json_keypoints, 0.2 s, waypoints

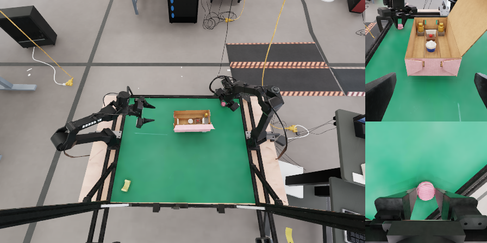R 302 -296 15, 10 10 -99, 72 68 14, 33. L 131 181 185, 3 -92 -38, -100 -3 -1, 79. Camera -302 -5 1027, 41 1 -91, 1 -100 -1
{"right": {"points": [289.7, -307.5, 134.2, 283.1, -313.5, 11.7, 321.1, -277.5, 19.2]}, "left": {"points": [127.4, 292.1, 231.1, 81.2, 179.9, 184.9, 180.5, 182.7, 185.6]}}

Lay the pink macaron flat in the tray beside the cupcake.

{"right": {"points": [289.6, -307.5, 134.3, 283.6, -313.1, 11.8, 320.4, -278.1, 19.2]}, "left": {"points": [127.4, 292.1, 231.0, 81.1, 179.9, 184.7, 180.7, 182.7, 185.4]}}
